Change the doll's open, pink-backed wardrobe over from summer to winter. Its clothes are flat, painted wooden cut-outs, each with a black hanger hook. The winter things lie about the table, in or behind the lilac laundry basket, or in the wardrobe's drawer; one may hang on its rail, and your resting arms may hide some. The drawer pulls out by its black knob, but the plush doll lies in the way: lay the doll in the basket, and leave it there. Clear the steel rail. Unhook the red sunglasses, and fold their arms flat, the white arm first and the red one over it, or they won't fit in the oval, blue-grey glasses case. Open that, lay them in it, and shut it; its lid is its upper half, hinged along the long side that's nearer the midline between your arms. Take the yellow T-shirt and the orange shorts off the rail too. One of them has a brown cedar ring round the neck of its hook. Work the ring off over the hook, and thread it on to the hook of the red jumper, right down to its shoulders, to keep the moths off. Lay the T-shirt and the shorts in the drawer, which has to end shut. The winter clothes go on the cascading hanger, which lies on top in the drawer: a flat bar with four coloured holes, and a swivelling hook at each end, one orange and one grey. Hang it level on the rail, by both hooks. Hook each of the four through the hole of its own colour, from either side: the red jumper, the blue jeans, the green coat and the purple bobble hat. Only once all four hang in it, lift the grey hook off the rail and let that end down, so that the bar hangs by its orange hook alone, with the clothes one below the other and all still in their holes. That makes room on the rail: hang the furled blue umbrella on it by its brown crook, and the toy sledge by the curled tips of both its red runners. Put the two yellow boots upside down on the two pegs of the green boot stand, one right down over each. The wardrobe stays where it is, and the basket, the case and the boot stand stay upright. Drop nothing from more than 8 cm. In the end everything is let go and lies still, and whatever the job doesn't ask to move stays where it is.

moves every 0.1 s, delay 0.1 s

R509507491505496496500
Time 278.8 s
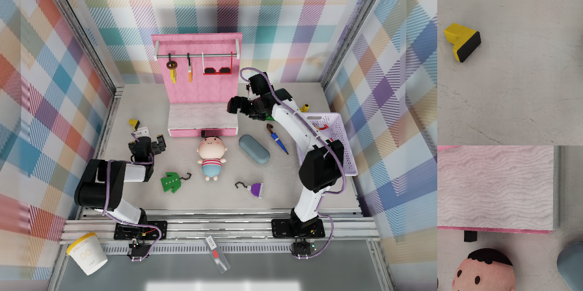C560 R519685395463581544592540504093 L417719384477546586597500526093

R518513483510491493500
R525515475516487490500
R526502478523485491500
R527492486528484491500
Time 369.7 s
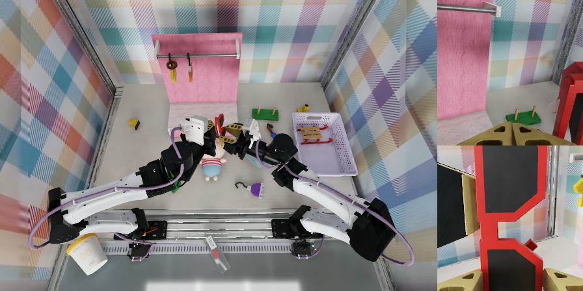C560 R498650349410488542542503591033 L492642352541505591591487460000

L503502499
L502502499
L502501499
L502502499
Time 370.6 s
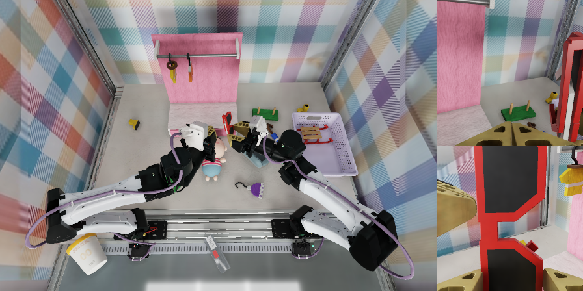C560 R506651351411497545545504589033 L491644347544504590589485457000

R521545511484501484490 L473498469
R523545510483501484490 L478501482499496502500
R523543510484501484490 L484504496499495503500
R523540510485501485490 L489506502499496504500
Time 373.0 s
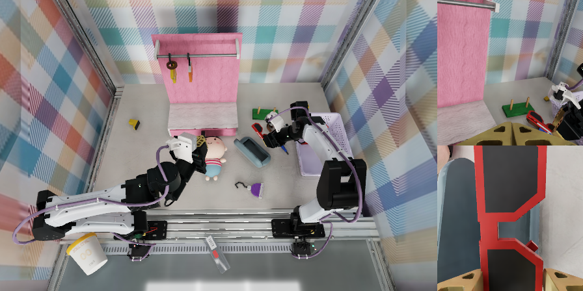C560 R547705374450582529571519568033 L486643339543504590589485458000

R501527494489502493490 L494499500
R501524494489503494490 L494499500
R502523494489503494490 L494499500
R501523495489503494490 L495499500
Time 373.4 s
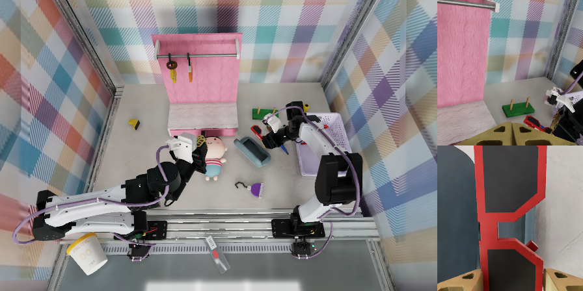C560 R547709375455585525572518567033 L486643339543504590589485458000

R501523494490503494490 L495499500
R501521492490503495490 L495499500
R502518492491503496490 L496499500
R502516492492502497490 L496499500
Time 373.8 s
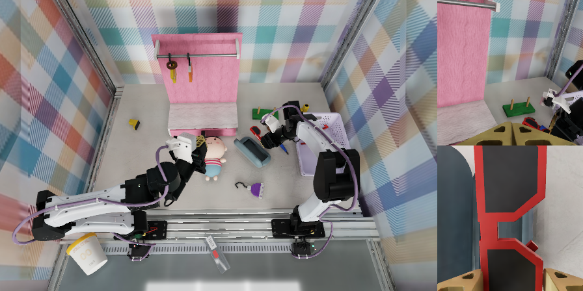C560 R546711375458587524573517566033 L486643339543504590590485458000

R502515492492502498490 L496499500
R502515492492502498490 L496499500
R502515492492502498490 L496499500
R502515492492502498490 L497499500
R502515492492501498490 L498500500
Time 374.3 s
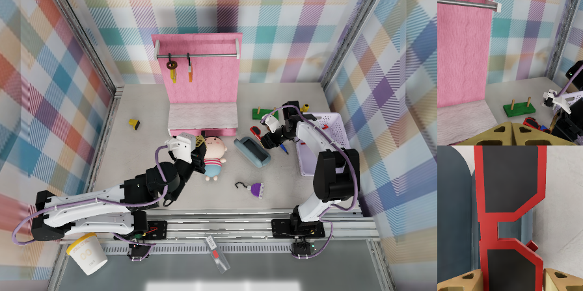C560 R546712375458588524573517566033 L485643339543504590590485458000

R502515492492501498490
R502513492493501498490
R501509492494501498490
R501509492495501498490
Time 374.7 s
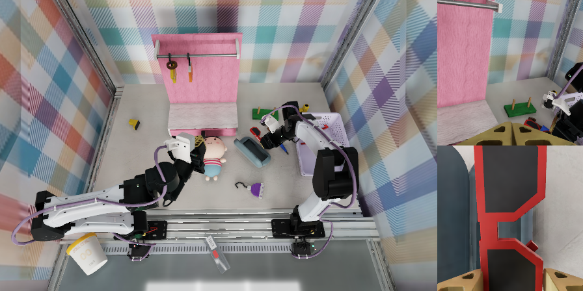C560 R546713375459588522574518565033 L485643339542504591590485459000

R501508492495501498490
R501508492494501498490
R501508492494501499490
R501508492495501499490
R501509492495501499490
R501509491494501499490
R501509491494501499490
R501509491494501499490
R501509491494501499490
R501509491494501499490
R501509491494501499490
R501509492495501499490
R501508493496500499490
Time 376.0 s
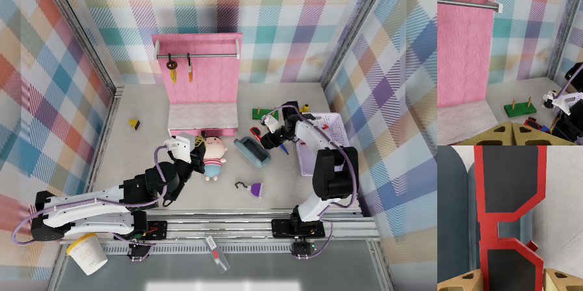C560 R547714375459589522574519564034 L485643339542504591590485459000

R500506495497500499490
R500505495
R500505496
R501504496
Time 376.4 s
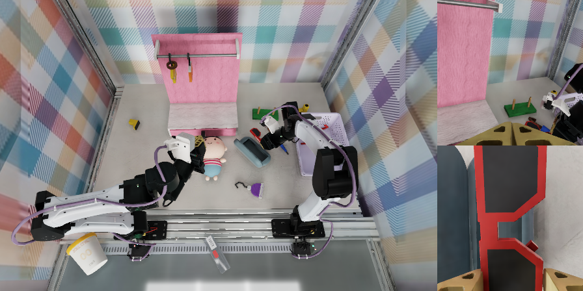C560 R547714375459589520575519564034 L485643339542504591590485459000

R501504496
R501504497
R497513494495499499490
R494521492493498499490
R495520492493498499490
R495520492493498499490
R497518493494498499490
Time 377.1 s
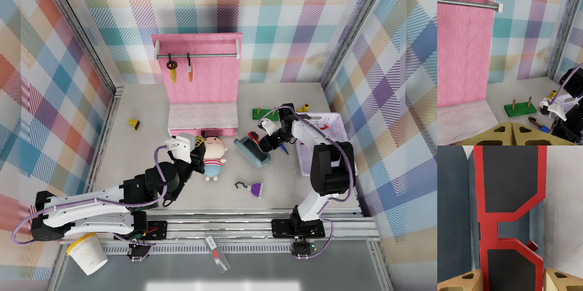C560 R545719373460590515574522564034 L485643339542504591590485459000

R497516493494498499490
R497514494495498499490
R497512495496498499490
R497511495496498499490
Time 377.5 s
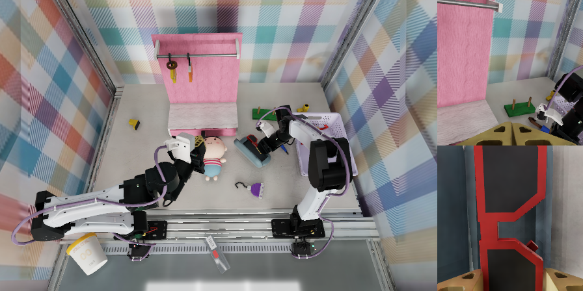C560 R544723372460591509573525564034 L485643339542504591590485459000

R497511495496498499490
R498509496497499499490
R498508496497499499490
R498509497497499500490
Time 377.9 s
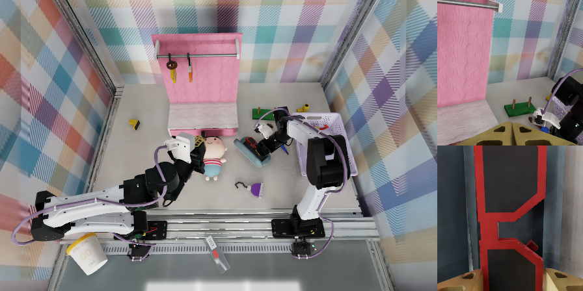C560 R543725371460592506572527564034 L485643339542504591590485459000

R498508497497499500490
R499506498
R499503498
R499502499
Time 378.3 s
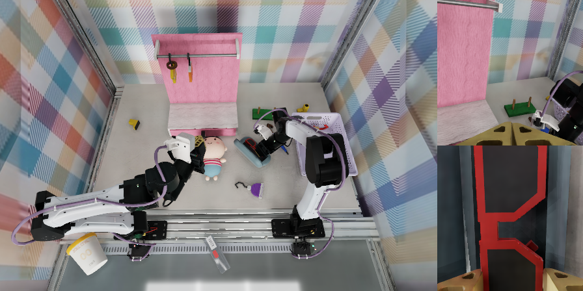C560 R543727371461592504572528563034 L485643339542504591590485459000

R499501499
R499501499
R499501499
R499501499
R499501499
R499501499
R499501499
hold
R499500499500500500514
R499500499500500500506
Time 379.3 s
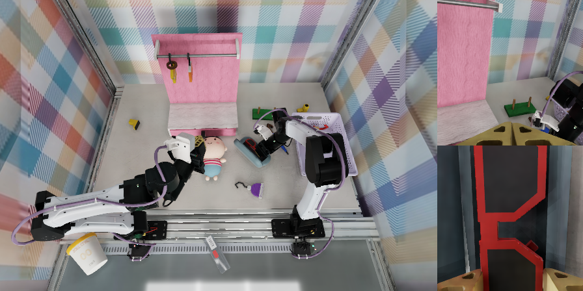C560 R543728370461592504572528563034 L485643339542504591590485459000

R499500499500500500505
hold
hold
hold
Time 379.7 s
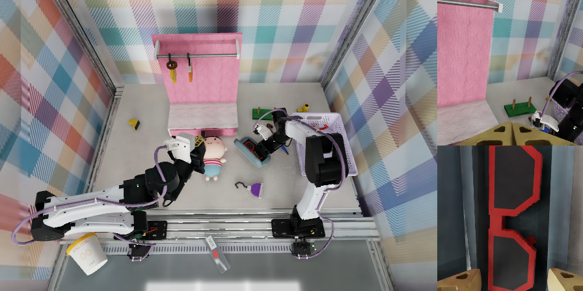C560 R543728370461592503572528563040 L485643339542504591590485459000

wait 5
R504492500503501500500
R507483500506502501500
R505463499513504502500
R502444498519506502500
R482439498521506503500
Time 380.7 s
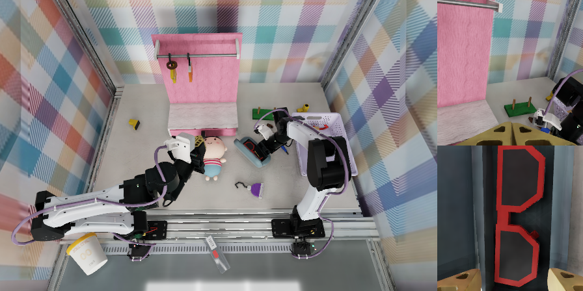C560 R543722370460591509572525564040 L485643339542504591590485459000

R463444498519505502500
R459468490517503496500
R469484488518504491500
R489496489520507485517
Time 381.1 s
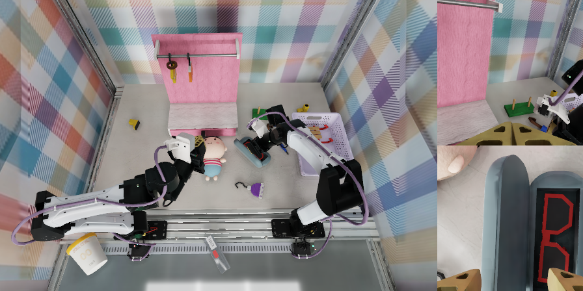C560 R531706365459588525571513569040 L485643339542504591590485459000

R501499492523508482517
R505504501523508483509
R506509508521508486500
R505510519517508491500
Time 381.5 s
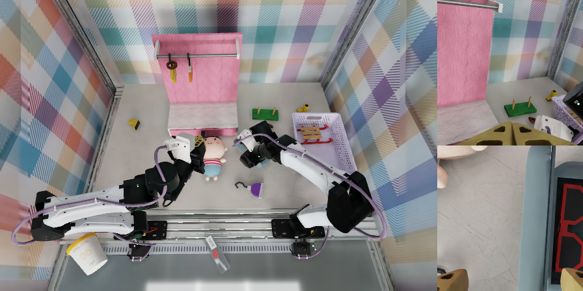C560 R527709357474589537571492570056 L485643339542504591590485459000

R503508524514507496500
R501505526511506499500
R500504521509504500500
R500505518507504501500
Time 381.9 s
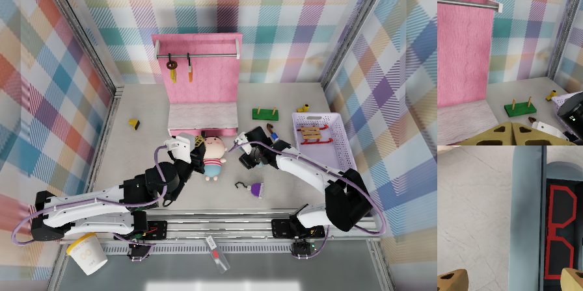C560 R527713361481587545572481567056 L485643339542504591590485459000

R501505516506503501500
R500506516505503500500
R500507514505503500500
R501507515505503500500
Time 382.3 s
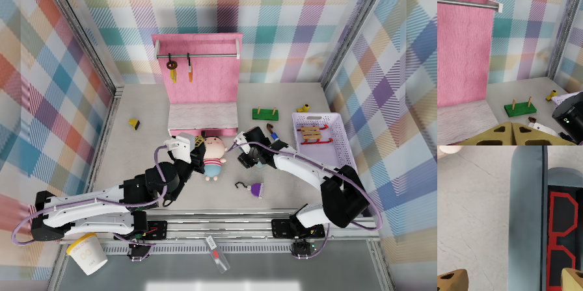C560 R527716362481587545572481567056 L485643339542504591590485459000

R501505515506502501500
R502504513505502501500
R503502511505502500500
R503500511505502500500
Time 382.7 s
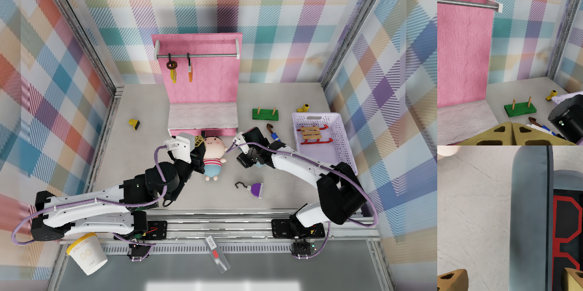C560 R526717363480587546572481567056 L485643339542504591590485459000

R504500510505502500500
R504500510505502500500
R504500510504502500500
R504500510504502500500
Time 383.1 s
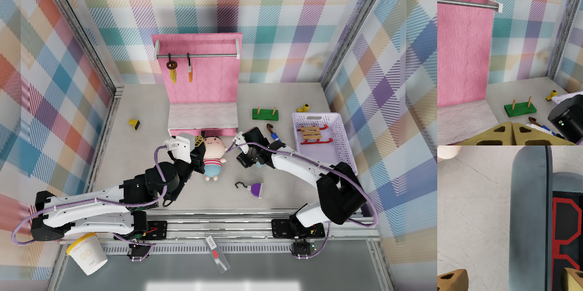C560 R526717363480586547572481567056 L485643339542504591590485459000

R504500509504502500500
R504500509504502500500
R504500509504502500500
R504500509504502500500
R504500509504502500500
R504500509504502500500
R503500507503502499500
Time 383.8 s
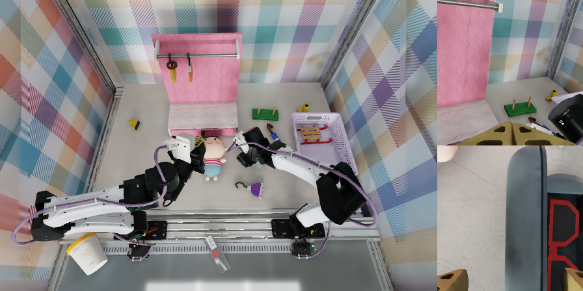C560 R526717365480585548573480565056 L485643339542504591590485459000

R502500504
R501500503
R501499502
hold
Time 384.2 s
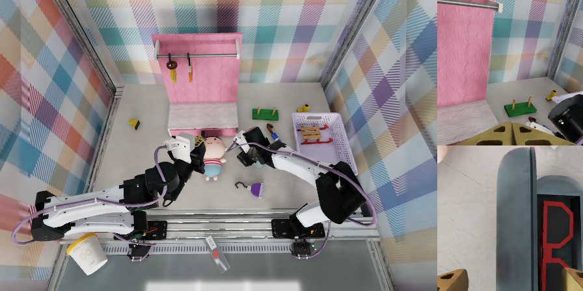C560 R527717365481585549574479564056 L485643339542504591590485459000

R501500501501500500495
R501500501501500500495
R501500501501500500494
R501499501501500500494
R500499501501500500494
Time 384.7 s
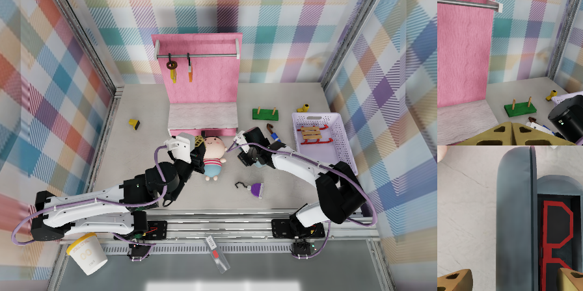C560 R527717365481585549574479564048 L485643339542504591590485459000

R500499501501500500494
R501499501501500499494
R501499501501500499494
R501499501501500499494
